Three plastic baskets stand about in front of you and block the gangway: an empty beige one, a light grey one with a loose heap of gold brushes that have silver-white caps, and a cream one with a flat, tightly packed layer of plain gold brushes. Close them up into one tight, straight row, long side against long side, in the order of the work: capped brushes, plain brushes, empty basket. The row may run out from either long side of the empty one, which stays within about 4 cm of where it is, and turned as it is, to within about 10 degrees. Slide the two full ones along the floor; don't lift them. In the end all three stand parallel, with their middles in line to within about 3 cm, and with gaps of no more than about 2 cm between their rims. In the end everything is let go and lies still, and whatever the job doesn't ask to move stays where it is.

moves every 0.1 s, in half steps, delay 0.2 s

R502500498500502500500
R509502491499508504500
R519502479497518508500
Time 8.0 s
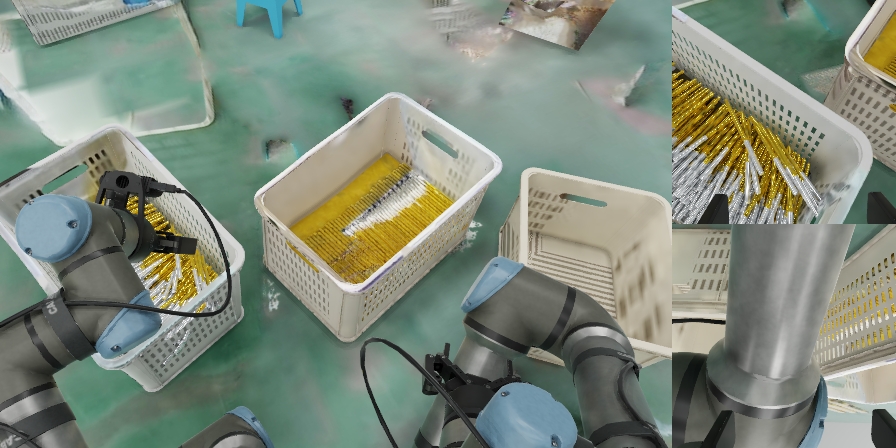C557 R561680308530556577405509530087 L431681356508587548599499485088

R529504464496528513500
R534504453494538517500
R534506441493546521500
R531504433493554525500
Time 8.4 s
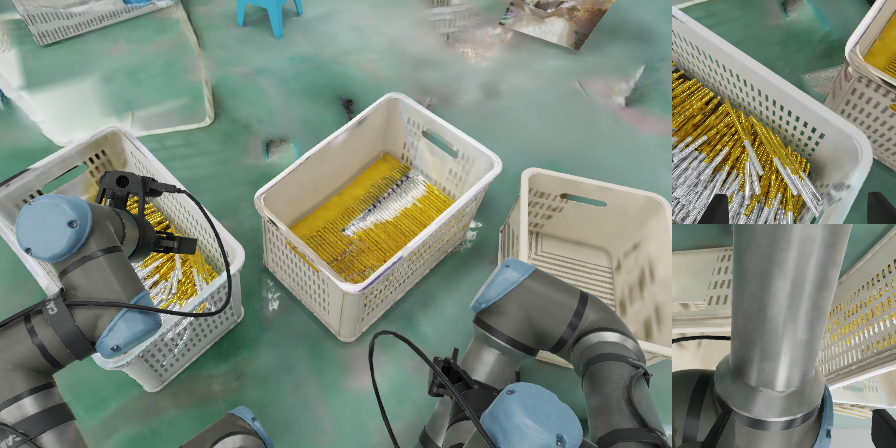C557 R565681302537560571410504544087 L431681356508587548599499485088

R522506426496560527500
R513506421496568529500
R497508424498574531500
R482506428501578534500
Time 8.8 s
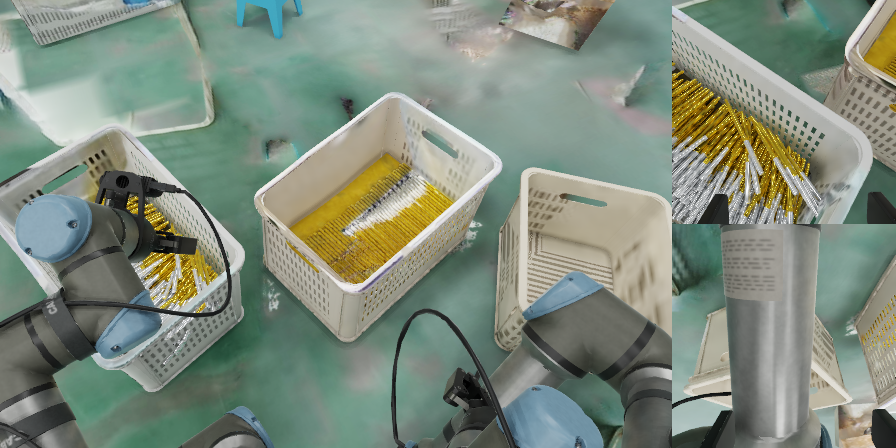C557 R570682290549569552433492574087 L431681356508587548599499485088

R467506436503584534500
R454506448505586536500
R443506466507590533500
R434506487511590533500
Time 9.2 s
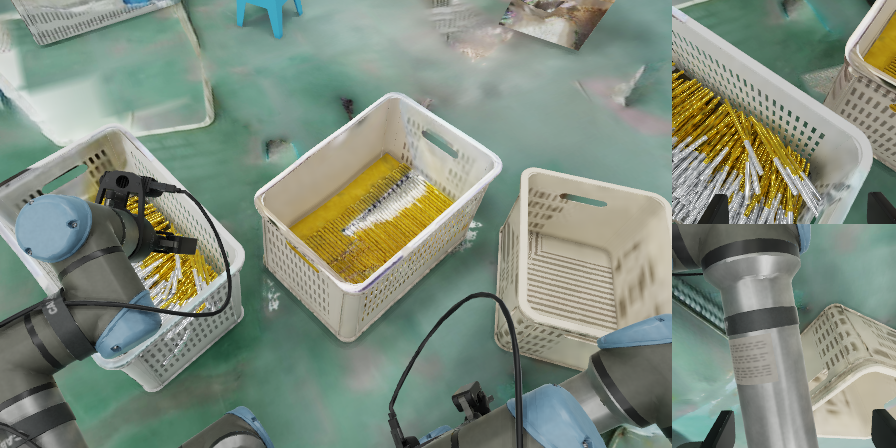C557 R564683278553581526481482596087 L431681356508587548599499485088

R429504510512592531500
R430504532514590530500
R435502554514588528500
R443502571516586526500
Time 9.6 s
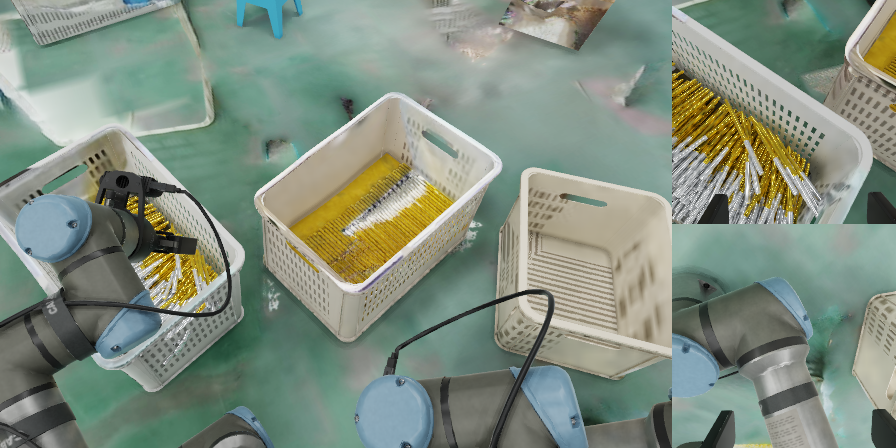C557 R552684278544590504540477589087 L431681356508587548599499485088

R456502585515584522500
R471502593517580520500
R484500597515572518500
R495500596514566516500
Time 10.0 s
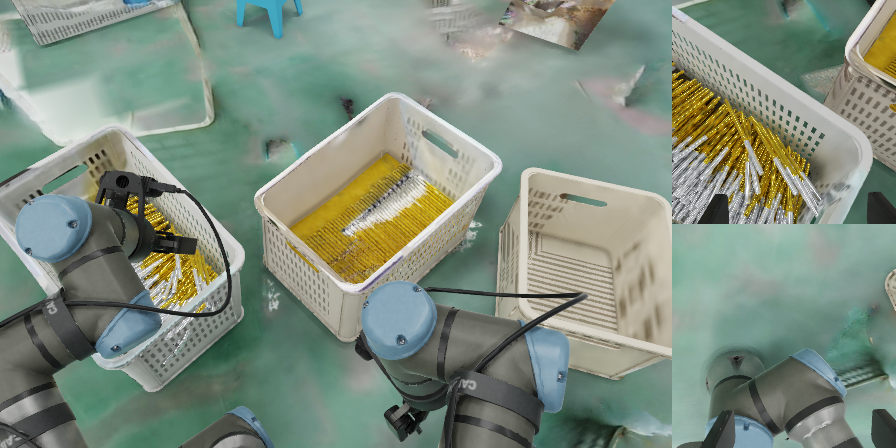C557 R544685292529595494582479553087 L431681356508587548599499485088

R505500590514558514500
R512500581512550510500
R514498567509540509500
R513498551507530507500
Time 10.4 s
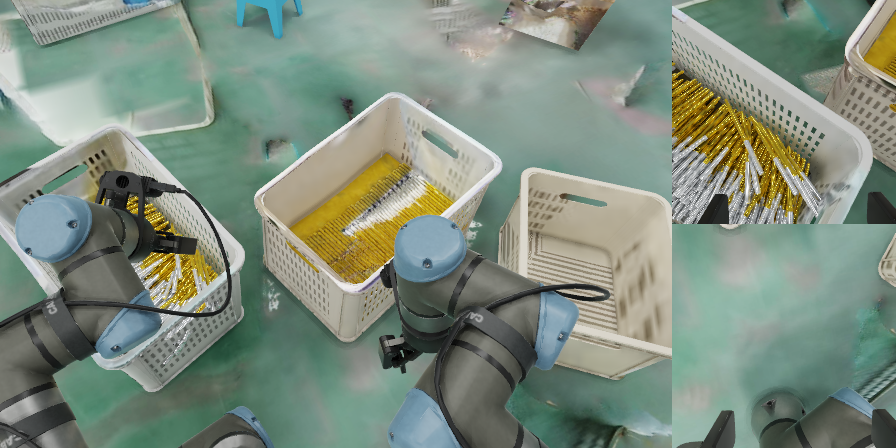C557 R544685309517598494597484517087 L431681356508587548599499485088

R508498531505518503500
R504500514502508502500
R501500504
hold
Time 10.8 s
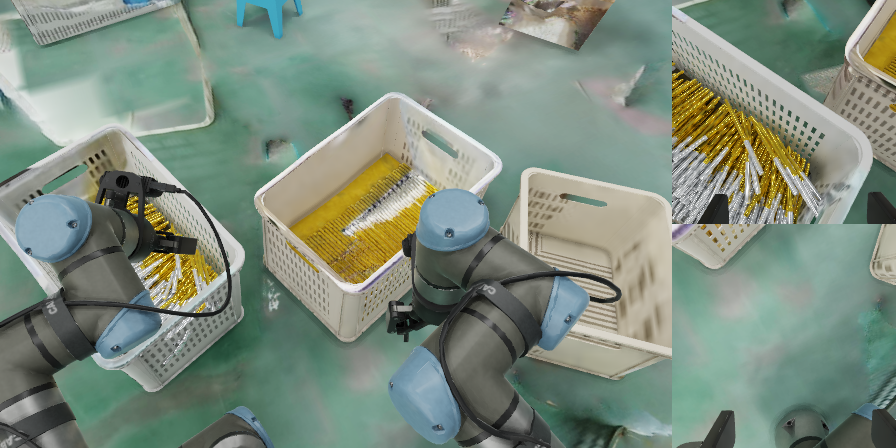C557 R545685316514599494599486503087 L431681356508587548599499485088

hold
hold
R495502519502506502500
R485506567507522503500
R481518636511546507500
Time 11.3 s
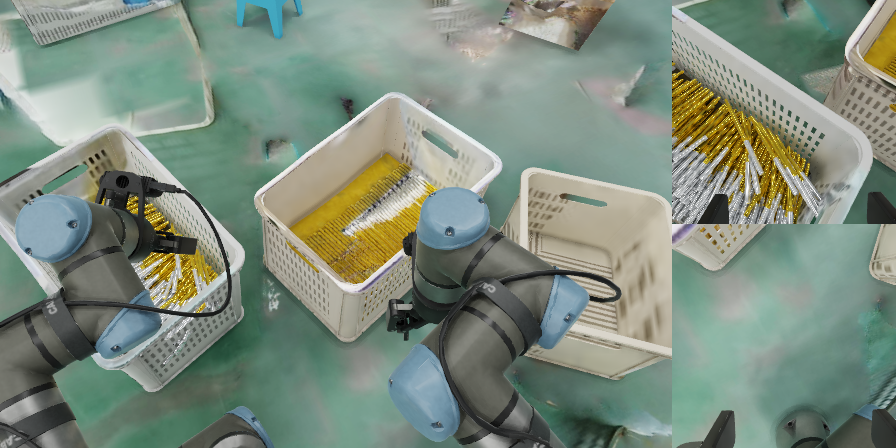C557 R545685316513599495599487502087 L431681356508587548599499485088

R490532701515566508500
R515552744518578510500
R547568760520580509500
R577576744520576509500
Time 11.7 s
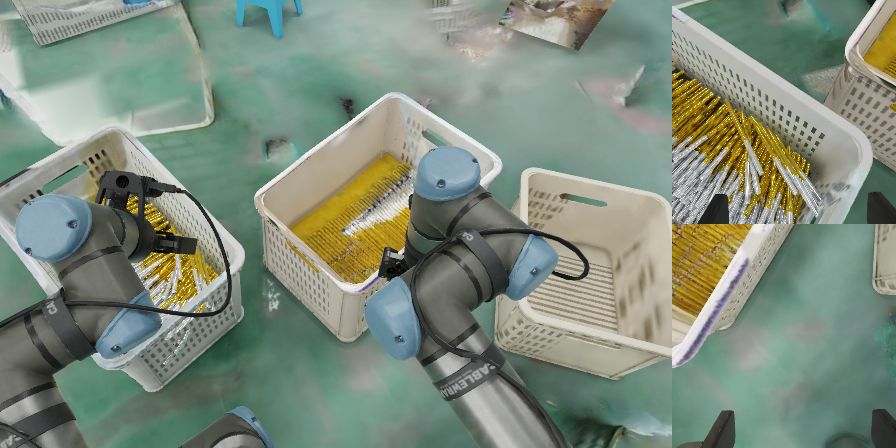C557 R544690347508600500594493466087 L431681356508587548599499485088

R587572698515562508500
R567550628511542505500
R533524558504518501500
R508506515
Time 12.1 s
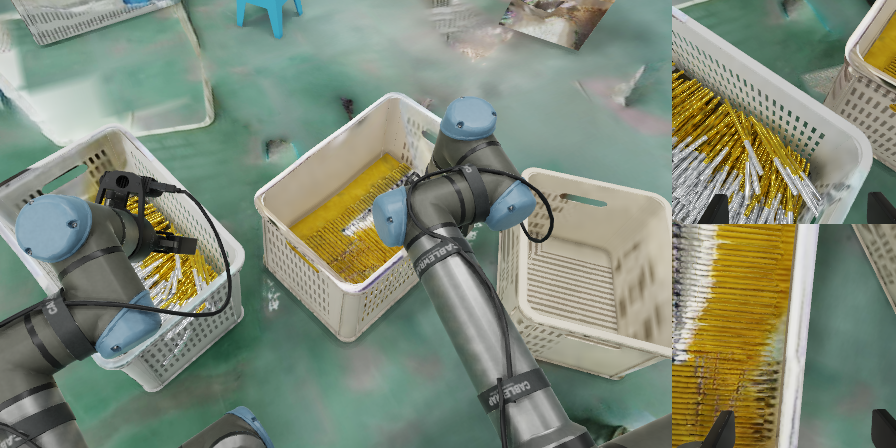C557 R557703385504600507573502431087 L431681356508587548599499485088

hold
hold
hold
L501498506
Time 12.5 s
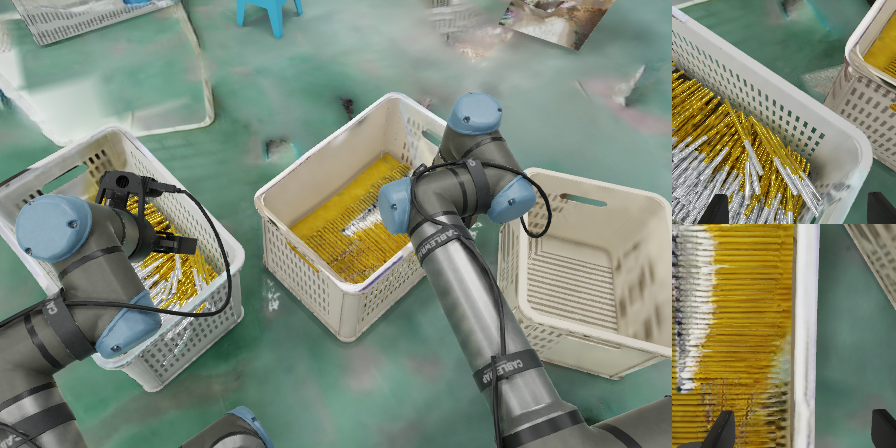C557 R558703387504600508571503430087 L431681356508587548599499485088

L503490520496506501500
L506482544492512501500
L512476569486520502500
L520478596484526502500
L533484620480530503500
L550498640479534505500
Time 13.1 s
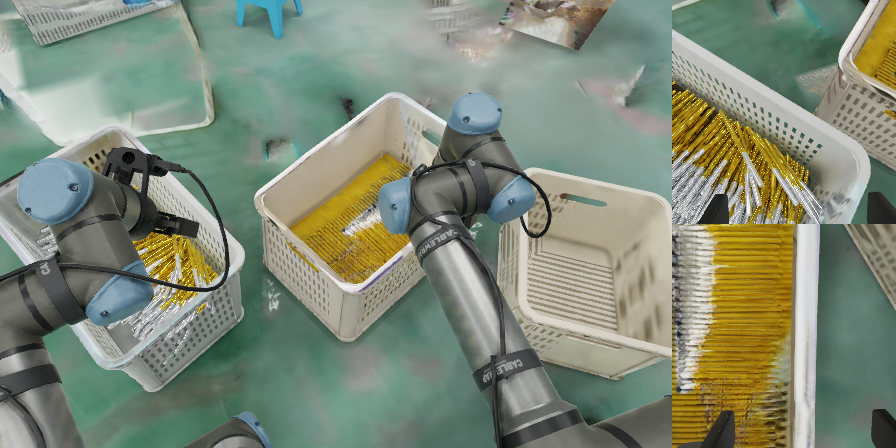C557 R558703387504600508571503430087 L432677367512590541597498475088

L572518653477536507500
L594540662477538509500
L616560661479538511500
L633576651481536511500
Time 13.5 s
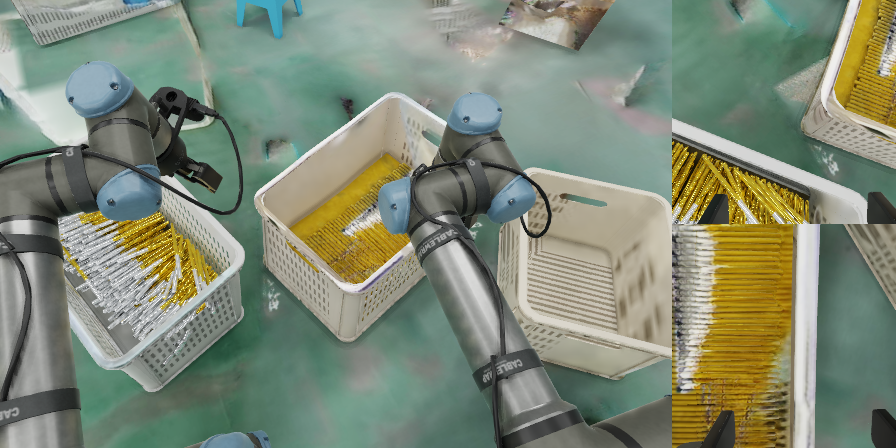C557 R558703387504600508571503430087 L444679394516596525589497455088

L642588633482534513500
L641592609484530512500
L627586585488526512500
L601572558491520507500
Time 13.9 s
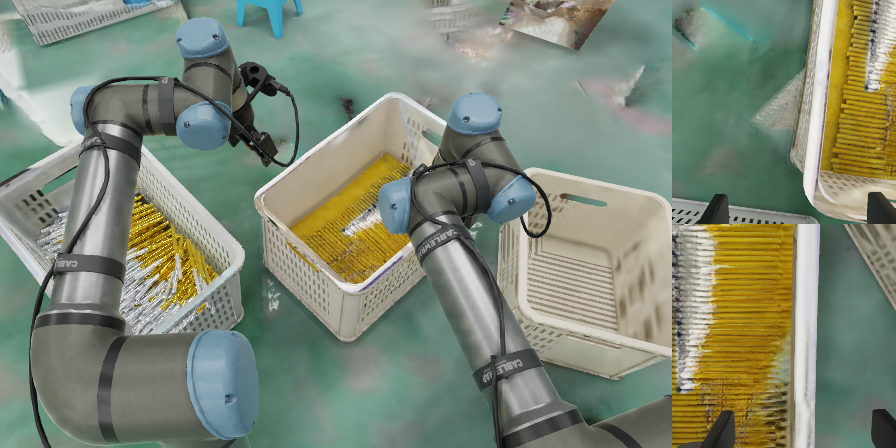C557 R558703387504600508571503430087 L469693419512599511577497437088

L565548533495512505500
L530522514498506502500
L508506503
hold
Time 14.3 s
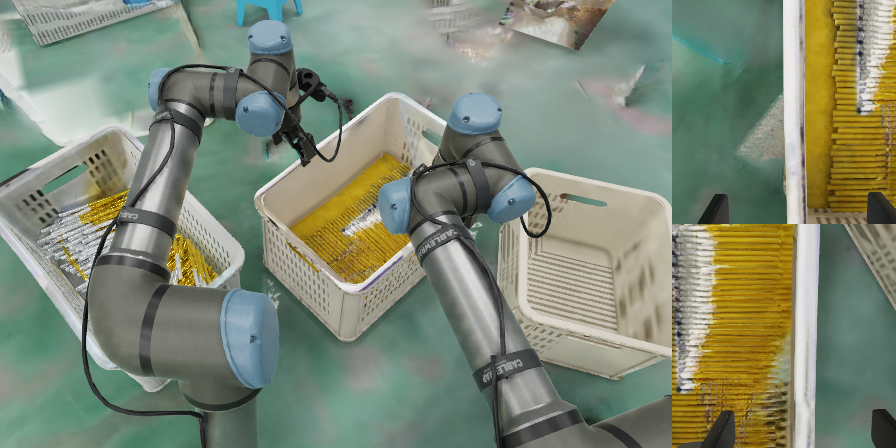C557 R558703387504600508571503430087 L482703426509599506571497430088

hold
hold
R498510500500500500460 L500512500500500500460
R498520500500500500460 L500524500500500500460
R498526498500500500460 L500532498498498500460
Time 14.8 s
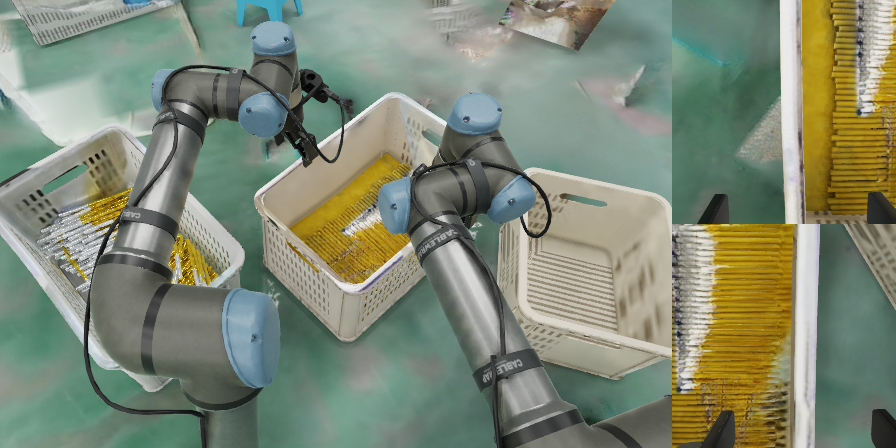C557 R558704387504600508571503430087 L483704427509599506571498430085

R498528498500500500468 L500530498500498500470
R496528499500500500483 L499530496500498500484
R496526499500498500493 L499532496500500500495
R496524499 L499526496
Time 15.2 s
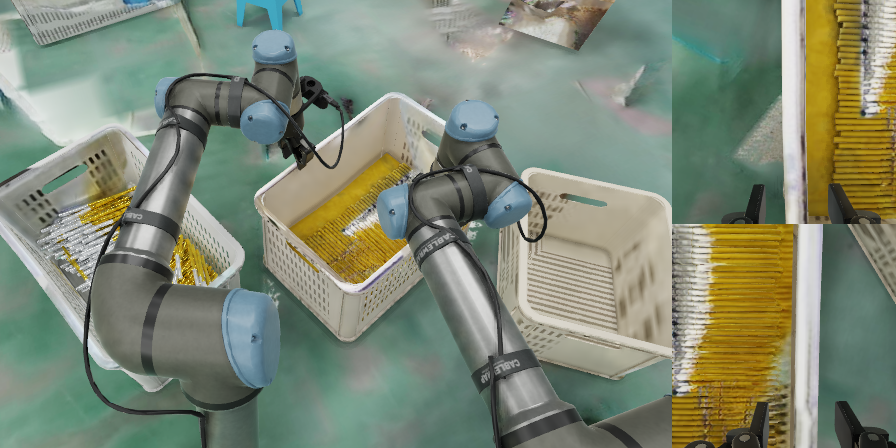C557 R558708387504600508571503430039 L482710426509599506572498430040

R498522498 L500524498
R498522498 L500522498
R498520498 L500520498
R496514499 L500514498
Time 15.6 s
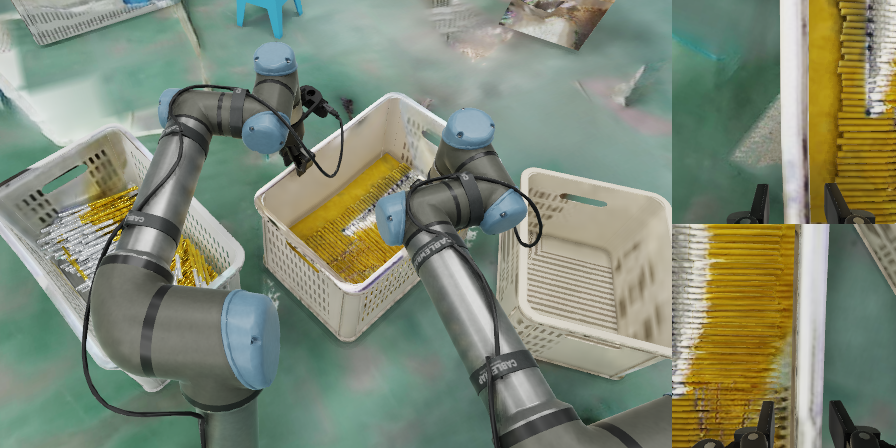C557 R558712387504600508572503430039 L482714426509599506572498430039

R496512499500500500489 L500512498500500500489
R498512498500500500489 L500510498500500500489
R498516498500500500489 L500514498500500500490
R498514498 L500512498
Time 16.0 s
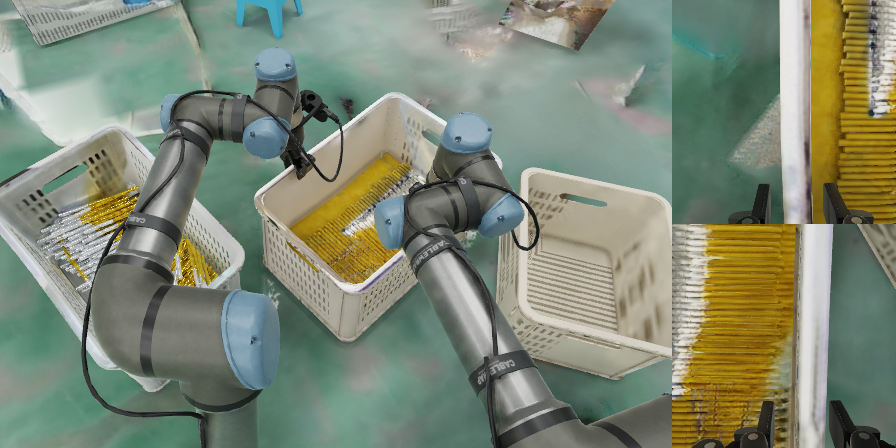C557 R558714387504600508572503430029 L482717426509599506572497430028

R498512498 L500510498
R498510498 L500510498
R498510498 L500508500
R498510498 L500508500
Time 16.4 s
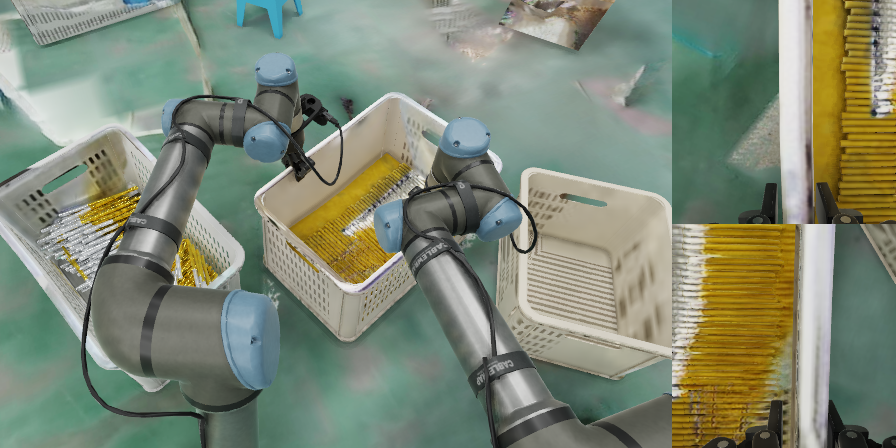C557 R558716387504600508572503430028 L482719426509599506572497430028

R498508498498500500491 L500504500500500500490
R498504498498500500491 L500504498500500500490
R498502498500500500489 L500500498500500500490
hold
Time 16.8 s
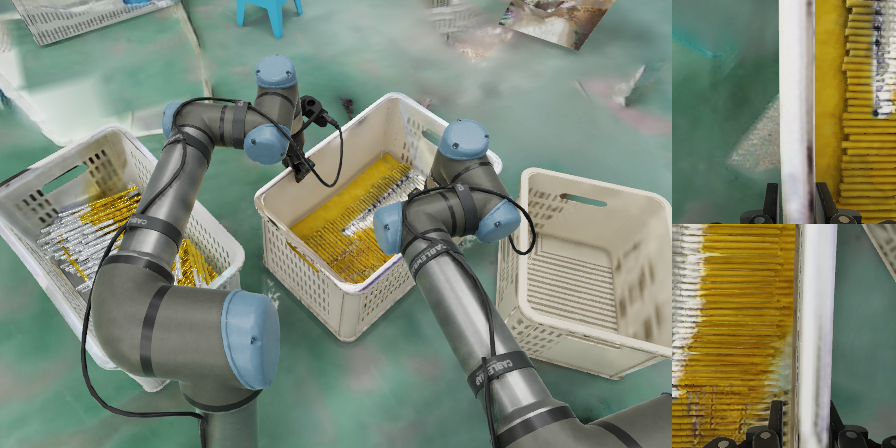C557 R557717386504600508572502430019 L482720426509599506572498430018

R500498500500500500495
hold
hold
hold
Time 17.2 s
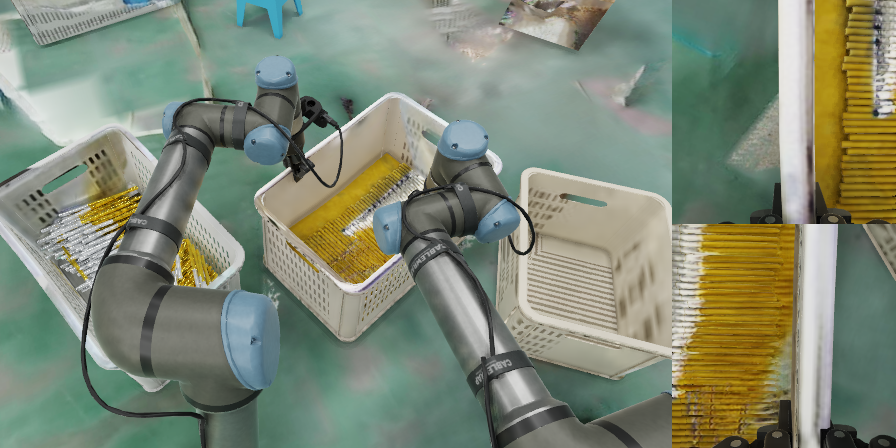C557 R557717386504600508572502430014 L482720426509599506572498430017

L498498500500500500494
L500498500500500500494
R500500500500500500495 L500498500500500500493
R500500500500500500495
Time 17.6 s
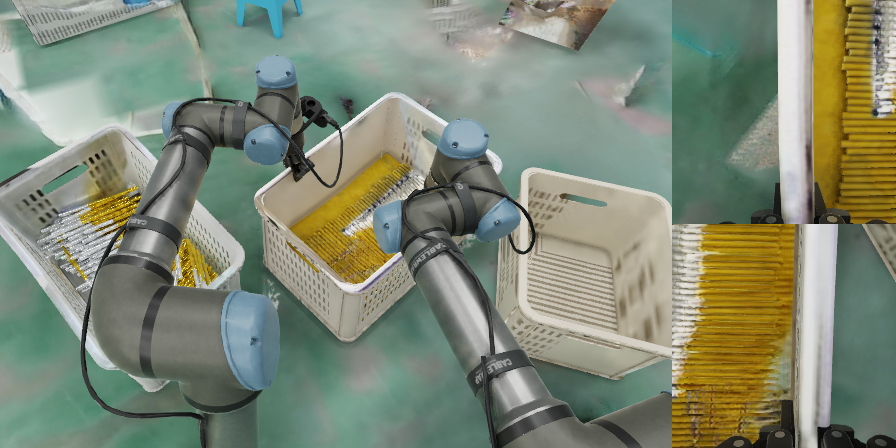C557 R557717386504600508572502430014 L482720426509599506572498430010

R500500500500500500493
hold
R498498500502500500495 L498498502500500500495
L498498502500500500495
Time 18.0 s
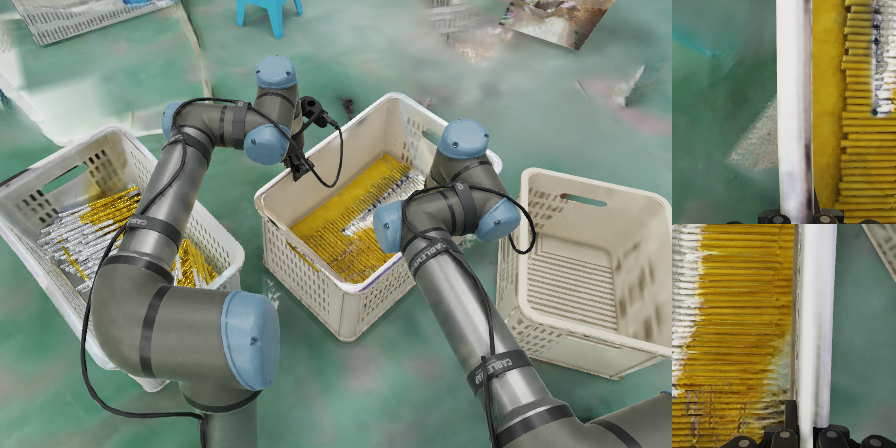C557 R558717386504600507572502430009 L482720425509599506572497430009

R498498500502500500490 L498498502500500500491
L500498502500500500491
R498494500 L500494502500500500491
R498490500 L500490502
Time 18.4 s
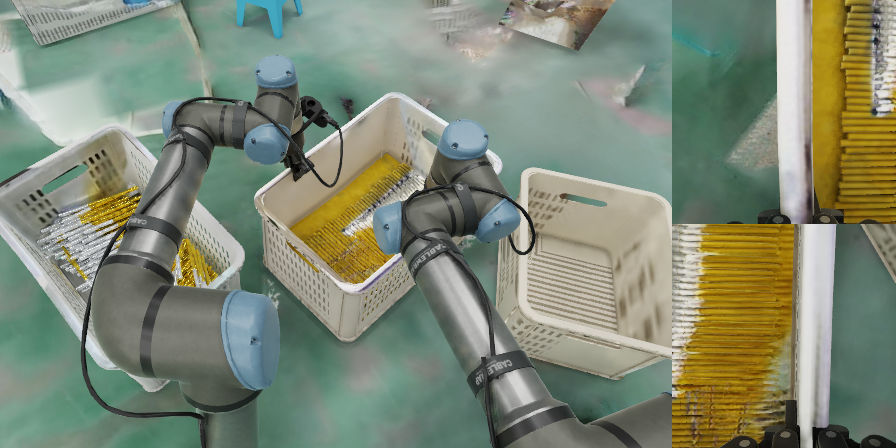C557 R558717386504600508572502430009 L482720425509599505572497430009

R498486500 L498488502
R498482500 L500486502
R498482502 L500488502
R498484502 L500490502
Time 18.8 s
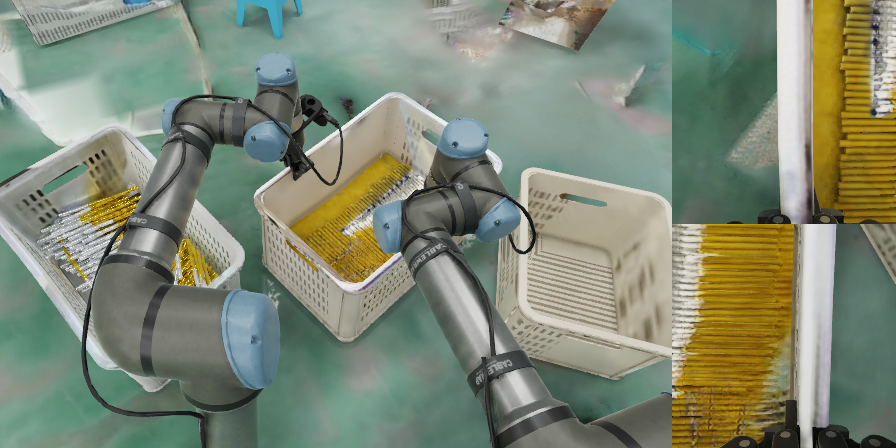C557 R557716386505600507572502430009 L482719425509600505571497430009

R500488502 L500494502
R500490502 L500496500
R500492502
R498492502
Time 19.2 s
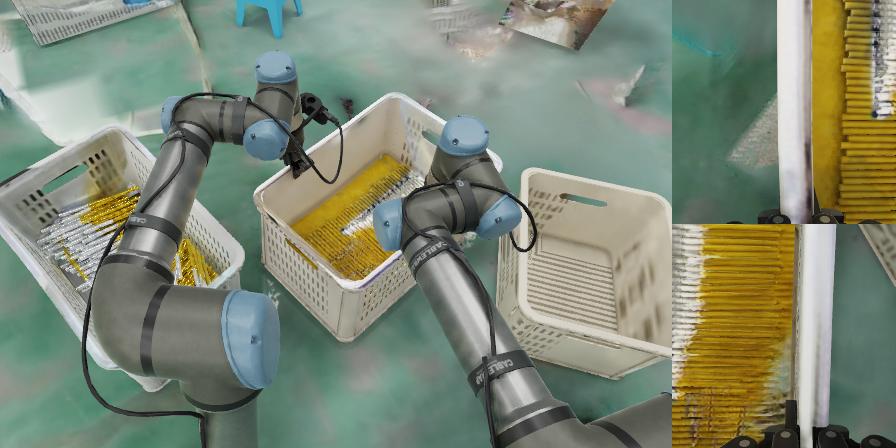C557 R557715386505600507572502430009 L482718426509599505571497430009

R498492502
R498492502
R500492502
R500492502
R500492502
R498492502
R498492502
R500494500
R500494500
R500496500
R498496500
R498496500
R500496500
R500496500
R500496500
R498496500
R498496500
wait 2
R500496502
R502498502 L502500498
R506498501500498500492 L503500495500498500491
R510498503 L507500493500496500491
R514498502500496500492 L511500490500494500491
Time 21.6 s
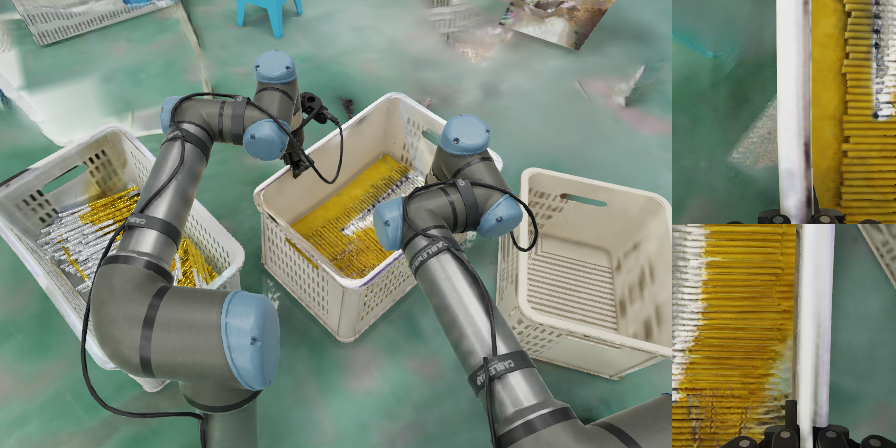C557 R558714386505600508572502431009 L483718425509599505572497430009

R517498504500494500492 L511498490
R523500505500492502492 L516498484502494500491
R529500506500490502491 L520498481502492500491
R533500507500490500491 L523498477500488500491
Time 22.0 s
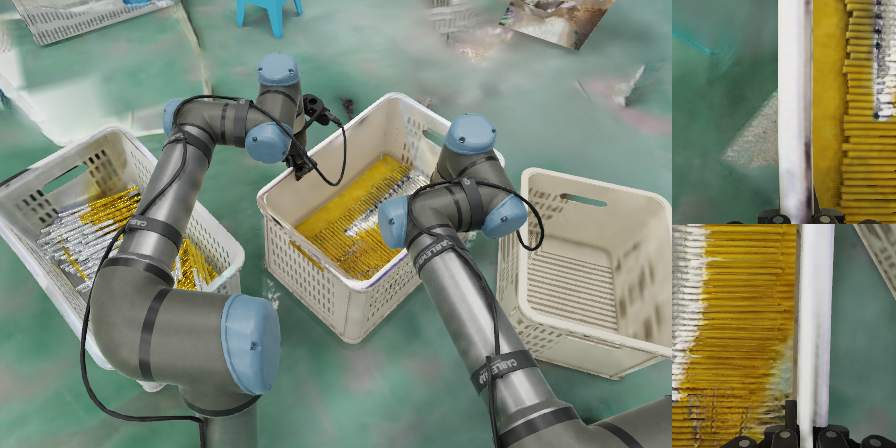C557 R561714387504600508574502433009 L484718424509599506574497433009

R531502506500490500491 L521498479500490500491
R533502505500490500491 L523498479500490500491
R533502505500490500491 L523498477500492500491
R533502505498490500491 L523498479500490500491
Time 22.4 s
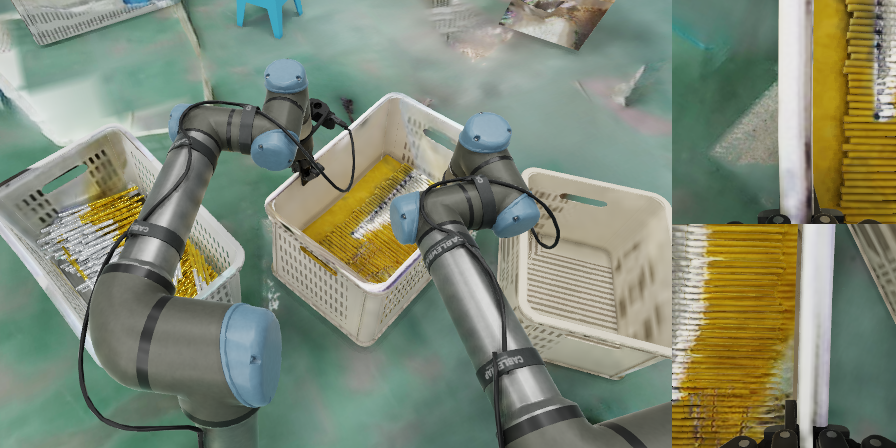C557 R567714388503600509578503438009 L488718419509599506578497438009

R527502506498492500491 L520498481500492500491
R527502506500492500491 L520498481500492502491
R527502506500490500491 L521498479500492502491
R531500508500490500491 L525498476502490500491
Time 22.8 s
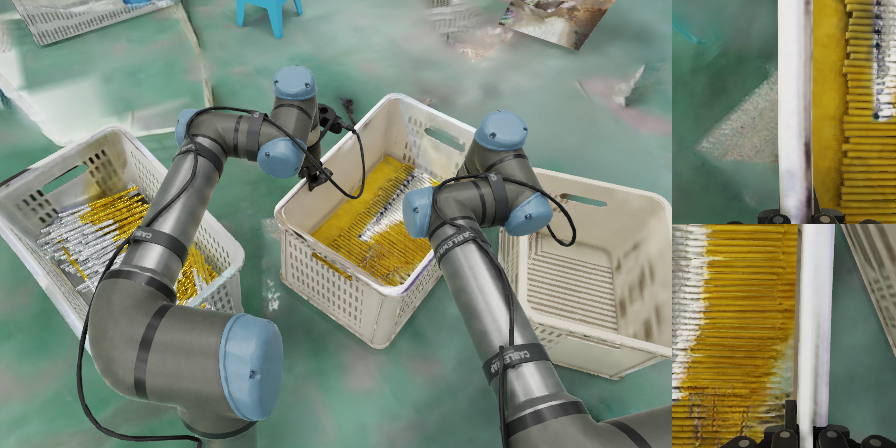C557 R572714389503600508582502442009 L492718416508599506582497442009

R531502508500490500491 L525496476502490500491
R531502506500490500491 L525496476500490500491
R531502506500490500491 L525496476500490500491
R531502508498490500491 L525498476500490500491
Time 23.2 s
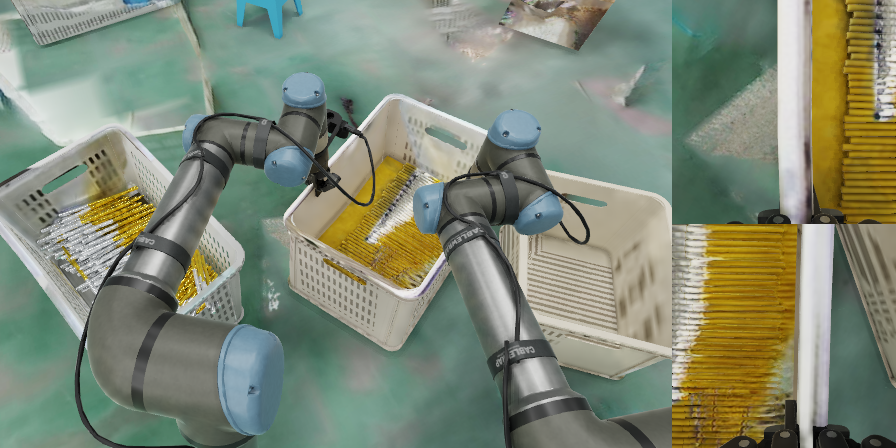C557 R578714390503600509585502447009 L496718412508599507585497448009

R525500507498492500491 L521498481502492500491
R525502507500492500491 L522498483500492500491
R525502505500492500491 L523498480500492500491
R529502506500490502491 L527498478500492500491
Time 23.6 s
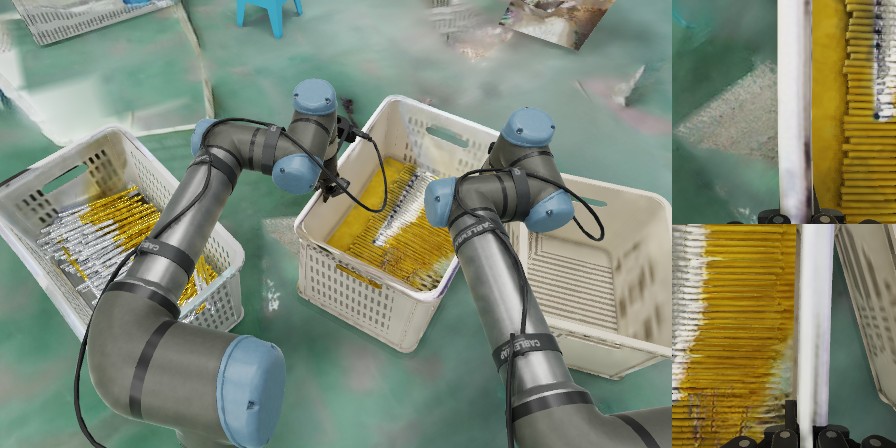C557 R583714391502600509588502452009 L500718408507599508588497453009

R529502504498490500491 L527498476500492500491
R527502504500490502491 L525498478500492500491
R527502506500492500491 L525498478500492500491
R527502506500492500491 L527498478502492500491
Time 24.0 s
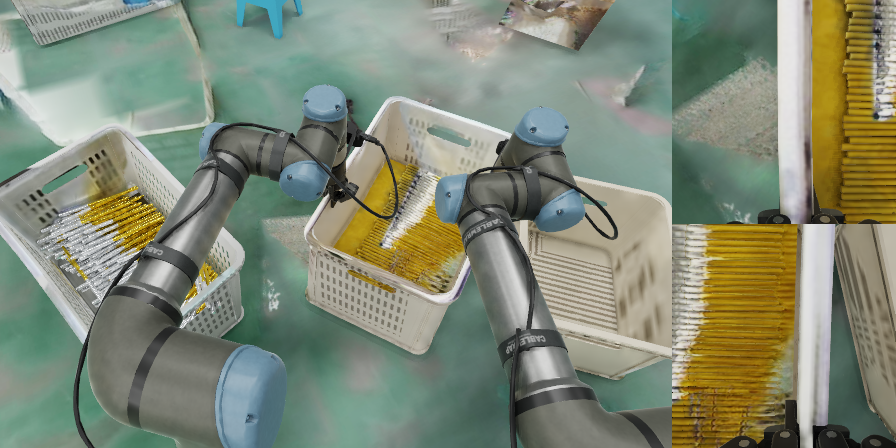C557 R588714392502600509591502458009 L505718404507599508591497458009

R523502507498492500491 L523498480502492502491
R523502505500492500491 L523498480500492500491
R523502505500492502491 L523496480500492500491
R525502505500492500491 L527496478500492500491
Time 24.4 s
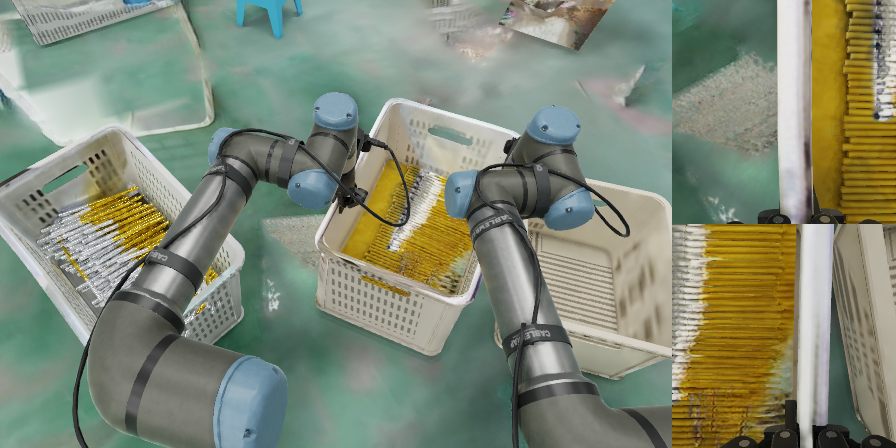C557 R593714393501600509593502462009 L509718401506599509593498463009

R527502504498490500491 L529496478500492500491
R525502507498490500491 L527498480500492500491
R525502505500490500491 L527498480500492500491
R525502505500492500491 L527498480502492500491
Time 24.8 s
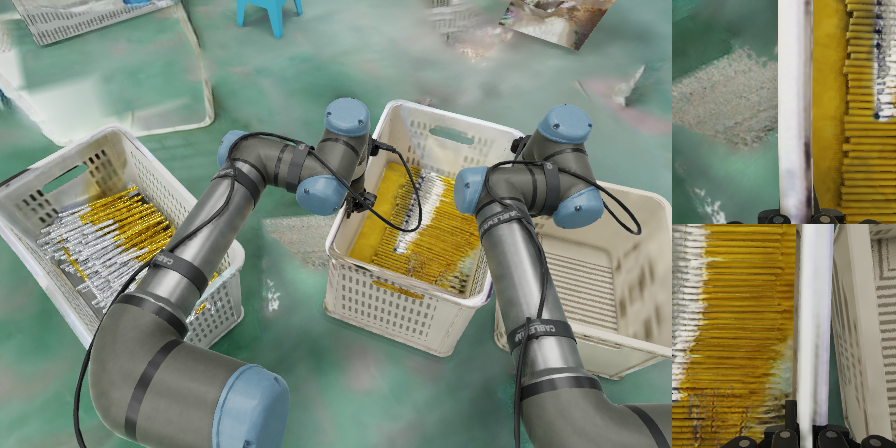C557 R598714393501600509595502467009 L513718397506599508595497468009

R521502505500494500491 L524498482502494500491
R521502505498494502491 L526498482502494500491
R521502505498492502491 L524496482500494500491
R519502503500492502492 L524498482500494500491
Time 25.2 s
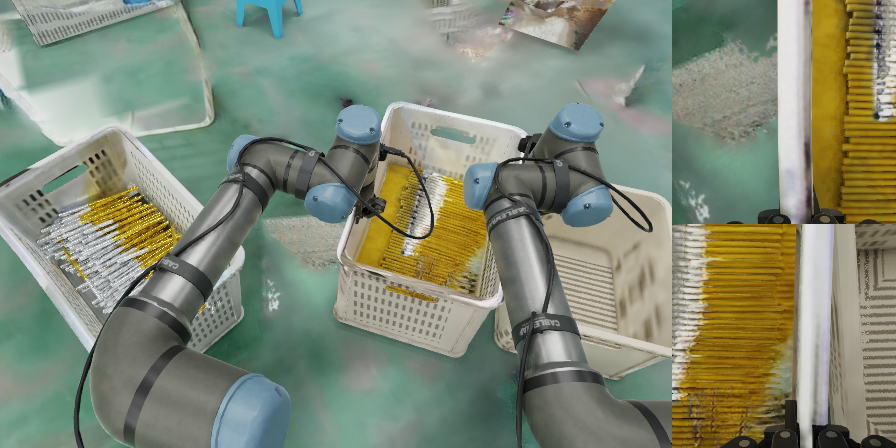C557 R602714394501600509596502471009 L518718394506599509596497472009

R512502502 L516498486500494500491
R508502501 L513496492
R506500501498498500491 L509496495
R502504498 L505500495
